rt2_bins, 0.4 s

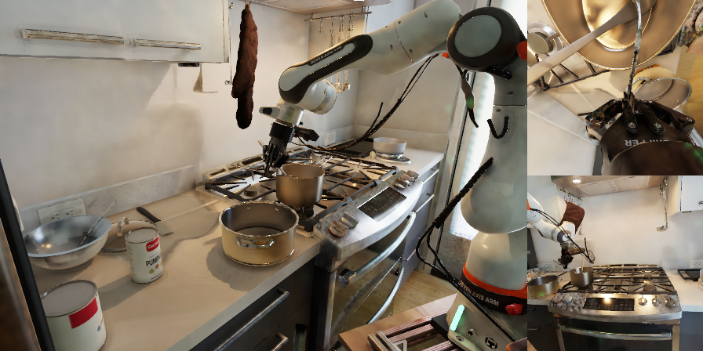R 501 353 167, -5 35 -93, -99 -14 0, 10. Camera -367 687 481, 89 -33 -33, -34 -94 1

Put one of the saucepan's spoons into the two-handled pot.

0 128 128 128 128 127 128 255
